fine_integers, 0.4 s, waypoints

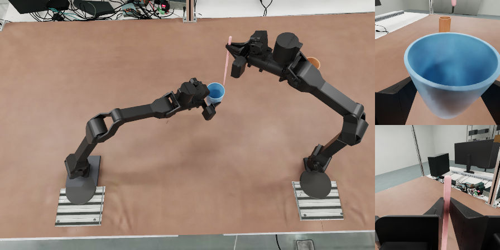R 324 -107 440, 59 79 -16, 78 -61 -13, 5. L 282 -77 178, 39 -84 -37, -91 -42 -1, 69. Camera -184 40 1043, 36 0 -93, -3 -100 -1
32442,-10678,43961,-18368,-7701,-14631,490,28213,-7738,17776,18549,-11875,12574,6931

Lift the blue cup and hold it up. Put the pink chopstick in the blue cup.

31608,-8515,42957,-18139,-7830,-14486,0,27939,-8418,17967,18432,-11871,12659,2836
